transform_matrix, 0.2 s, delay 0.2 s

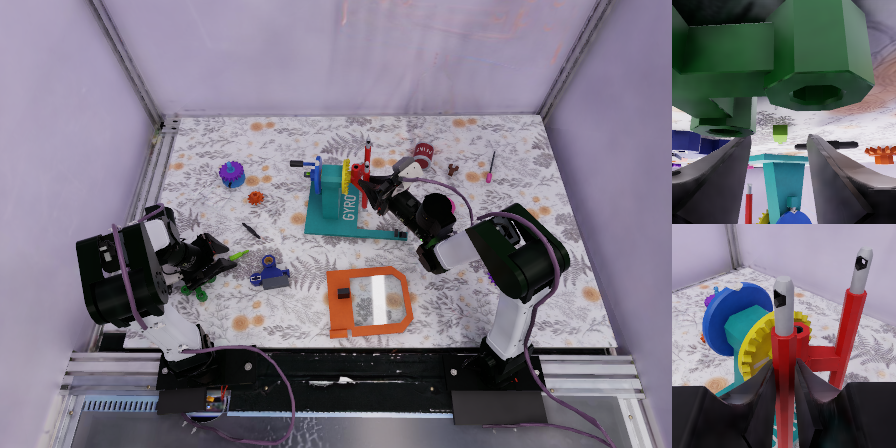R 389 -36 181, 71 69 15, 69 -72 0, 14. L 269 303 16, 19 -34 -92, 86 51 -1, 41. Camera -194 15 965, 51 2 -86, 1 -100 -1
right matrix: -0.112 0.693 0.712 0.389 -0.105 -0.721 0.685 -0.036 0.988 0.002 0.154 0.181; gripper: 0.014
left matrix: -0.469 0.862 0.193 0.269 0.791 0.507 -0.342 0.303 -0.392 -0.007 -0.920 0.016; gripper: 0.041

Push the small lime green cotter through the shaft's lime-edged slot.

right gripper: 0.000
left matrix: -0.452 0.869 0.201 0.272 0.801 0.495 -0.337 0.300 -0.392 0.008 -0.920 0.014
